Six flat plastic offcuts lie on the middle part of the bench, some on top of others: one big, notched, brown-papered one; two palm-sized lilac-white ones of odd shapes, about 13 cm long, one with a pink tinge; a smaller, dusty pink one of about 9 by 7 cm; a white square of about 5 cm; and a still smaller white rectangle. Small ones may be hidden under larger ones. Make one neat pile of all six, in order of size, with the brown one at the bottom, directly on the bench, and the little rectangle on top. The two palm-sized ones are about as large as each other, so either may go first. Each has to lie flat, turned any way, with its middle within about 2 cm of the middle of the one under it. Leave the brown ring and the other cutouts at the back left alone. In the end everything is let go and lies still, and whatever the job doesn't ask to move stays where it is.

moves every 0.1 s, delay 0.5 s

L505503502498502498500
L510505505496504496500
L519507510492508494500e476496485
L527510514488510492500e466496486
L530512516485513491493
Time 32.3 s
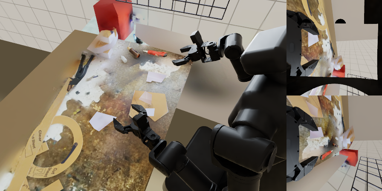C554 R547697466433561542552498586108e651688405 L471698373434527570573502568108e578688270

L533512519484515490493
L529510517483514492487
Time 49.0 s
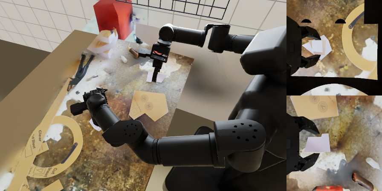C554 R522735456496600500529501596088e591643439 L441734376499600500468499595071e498644313

R502504502
R502504502
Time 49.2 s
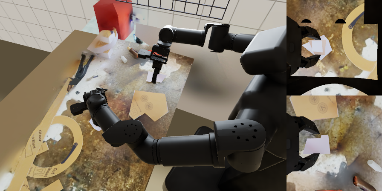C554 R522737455495600499529502596088e591643439 L441734376499600500468499595071e498644313

R503505502e498494502
R500500500
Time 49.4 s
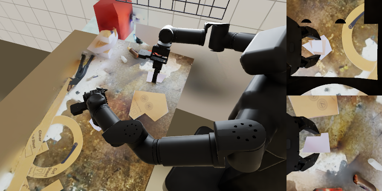C554 R522737456495600500529501596088e591642439 L441734376499600500468499595071e498644313

R500500500500500500500
hold
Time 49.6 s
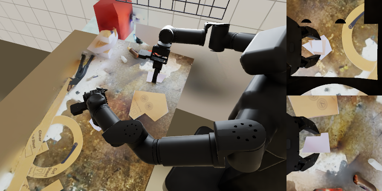C554 R522737456495600500529501596088e591642439 L441734376499600500468499595071e498644313

hold
R501497503500500500489
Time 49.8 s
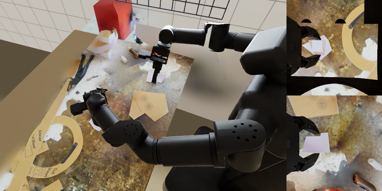C554 R521737456495600501529501596089e591642439 L441734376499600500468499595071e498644313

R501494502500500500489
R501493502500500500471
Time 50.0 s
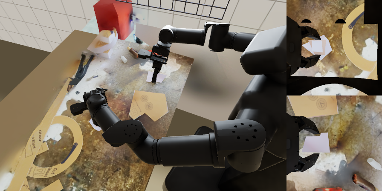C554 R521737455495600501529501596089e591642439 L441734376499600500468499595071e498644313

R500495502500501500476
R500498502500501500484
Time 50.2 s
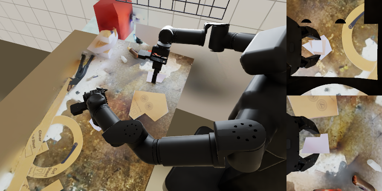C554 R521737455495600500529501596089e591642439 L441734376499600500468499595071e498644313

R500499501500500500485e501494504
R500499501500500500485e501494504
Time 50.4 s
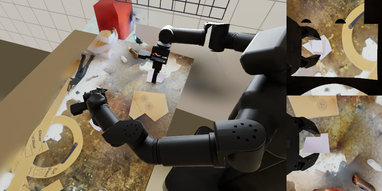C554 R521736455495600500529501596081e591642440 L441734376499600500468499595071e498644313

R502499507502500500485
R501499504
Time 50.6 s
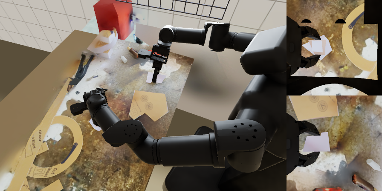C554 R521736455495600500529501596073e591642440 L441734376499600500468499595071e498644313

hold
hold
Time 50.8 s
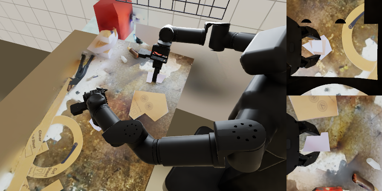C554 R521736454494600499529503596073e591641440 L441734376499600500468499595071e498644313

hold
R500493500501501499490 L500502500
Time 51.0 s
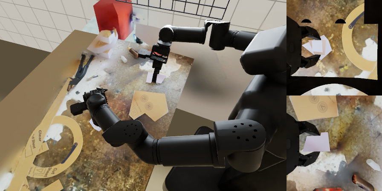C554 R521735455495600500529501596073e591641441 L441734376499600500468499595071e498644313

R500486498501503498490 L500503500
R494482482500509499490 L500502500500500500514
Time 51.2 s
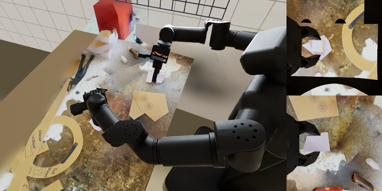C554 R521735455494600500529501596073e592641441 L441734376499600500468499595071e498644313

R490482469499516500490 L501500500500500500514
R488491450497521501490 L501498500500500500511
R488497440498524501490 L500497500500500500505
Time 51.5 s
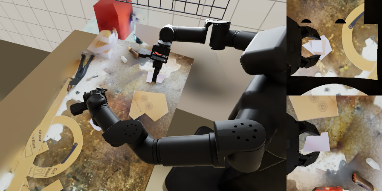C554 R522734456495600501530500596073e591641441 L441735376499600500468499595071e498644313

R488502432497525500490e512534485 L498498499500496500510
R488504432497523501490e506524484 L496498497500491500509
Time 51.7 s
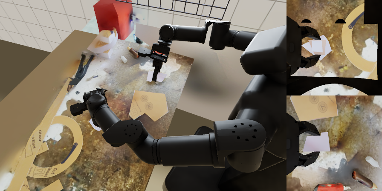C554 R521730455497600504535498594073e591642440 L441735376499600500468499595072e498644313

R490504443501522500490 L493502492501481500522
R489505439499522500490 L490506489501474500519
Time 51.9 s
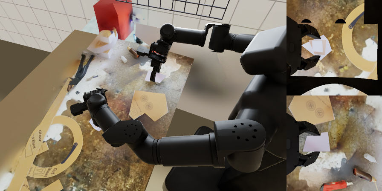C554 R519727447497600504549498587073e593648438 L441735376499600500468499595082e498644313

R490508445499519500490e488501485 L491508488500472499513
R491510458501516500490 L491508490500472499506e508513512
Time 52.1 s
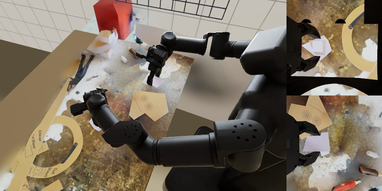C554 R515727433497600502566501575073e595655435 L440734376498600500466499594085e498644312

R494512475501510500490 L493505493500479499500e507511511
R498515484500505500490 L498504496501485499500
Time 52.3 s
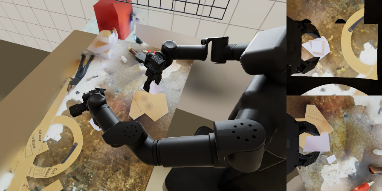C554 R513727423497600504578500562073e595659431 L438734374498600500454499589094e498645311

R500514496501503499490e495493502 L498501498501493500500
R501510497e494489507
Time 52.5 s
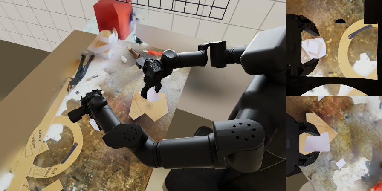C554 R511729411498600502587501549073e594661427 L436736371498600500436499577107e499646312

R499502506
R500500505
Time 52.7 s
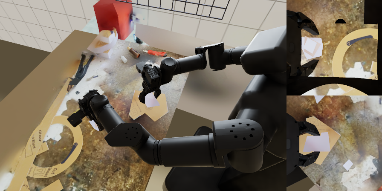C554 R509731405498600503591501542073e592661424 L434737369498600499424499565108e500648314

hold
hold
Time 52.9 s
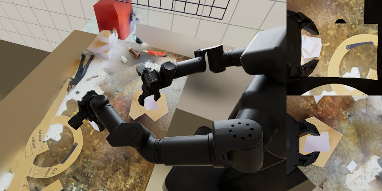C554 R510734402499600502592501539073e591661423 L434737369498600500420499560108e501649315

hold
hold
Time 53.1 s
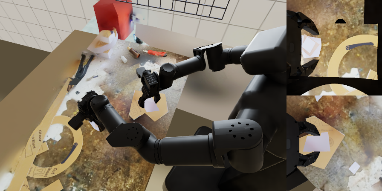C554 R510735403499600504592500539073e590659424 L434737369498600500420499560108e501649315

L500503500
L500506500
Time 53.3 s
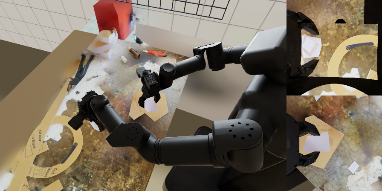C554 R510735404499600504592500539073e590659424 L434737369498600500420499560108e501649315

L501507499
L501507500
L500507500
L501506500
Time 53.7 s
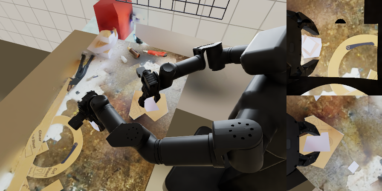C554 R510735404499600504592500539073e590659424 L434737369498600500420498561108e501649315

L500504499
L500504499
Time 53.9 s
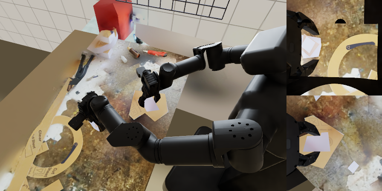C554 R510735404499600504592500539073e590659424 L434739369498600500420498561108e501649316

L500504499
L500504499
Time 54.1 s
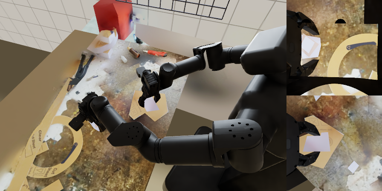C554 R510735404499600504592500539073e590659424 L434740369498600501420498561108e501650317

L500500500
hold
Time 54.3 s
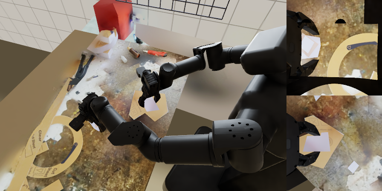C554 R510735404499600504592500539073e590659424 L434741369498600500420498560108e502650317

hold
hold
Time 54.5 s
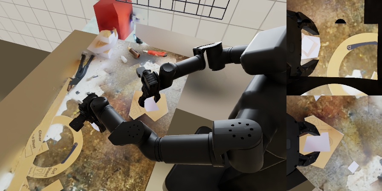C554 R510735404499600504592500539073e590659424 L434741369498600500420498561109e502650318

L500497499
L500493499
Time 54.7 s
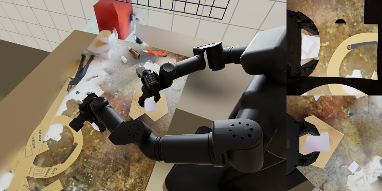C554 R510735404499600504592500539073e590659424 L433741369498600500420499560109e502650318

L500494500500500500489
L499496501500500500489
L499497501500500500471
L499496501501500500476
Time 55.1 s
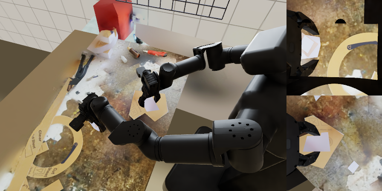C554 R510735404499600504592500539073e590659424 L434741369498600500420499561108e502650318

L500499501501500500483
L500501499500500500486
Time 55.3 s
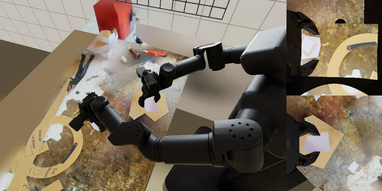C554 R510735404499600504592500539073e590659424 L434740369498600500420499561107e502649317

L500501499500500500486
L500501499500500500486
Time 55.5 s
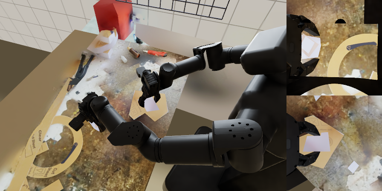C554 R510735404499600504592500539073e590659424 L434739369499600500420499560096e501649317

hold
hold
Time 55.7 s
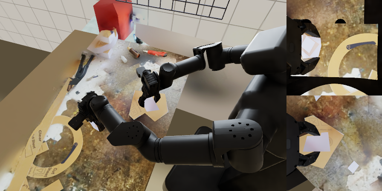C554 R510735404499600504592500539073e590659424 L433738369498600501420498561093e501649316

hold
hold
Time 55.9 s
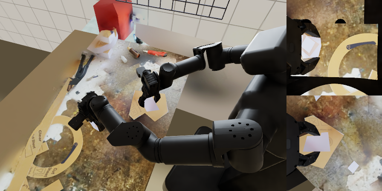C554 R509735404499600504592500539073e590659424 L433738369498600501421498561093e501649316

R500500500500500500514 L503493500499501500490
R500499500500500500514 L505485502498503500490
R500499500500500500512 L519482513499512500490
R500498499499500500505e497488509 L532482523500518500490
R501492504500498500500e497482516 L546489530501523500490
R500484514502495501500 L553494533501526500490
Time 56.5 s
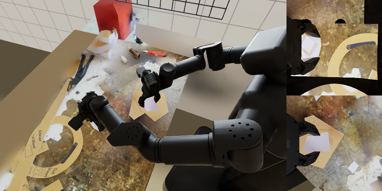C554 R509735404499600504592500539074e590659424 L434738369499600500421499561093e501649315

R503485530502487501494 L556497533500527500490
R507488544501480501494 L555498533500526500490
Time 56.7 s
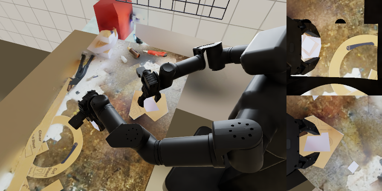C554 R509735404499600504592500539085e590658425 L437734370499600499425500566093e500649312

R510490560502476501483e513470536 L555499532500526500490
R511491566502473501486e511467532 L555500532500526500490
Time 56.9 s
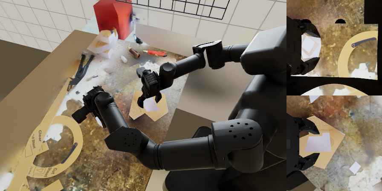C554 R510734404499600503592500540086e590656427 L446732376499600500436499577093e499649308

R512492571503473501484 L555500533500526500490
R512495570503473501490 L554500533500526501490e501493522
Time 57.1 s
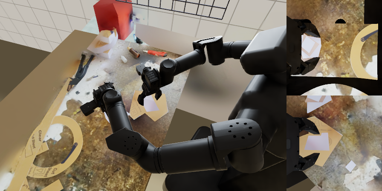C554 R510731408498600503587500549085e591652432 L457731383499600500452499588093e499650307

R512499564503475501482 L549501531500524501490e501491524
R510500558502478501485 L542503526499522501490
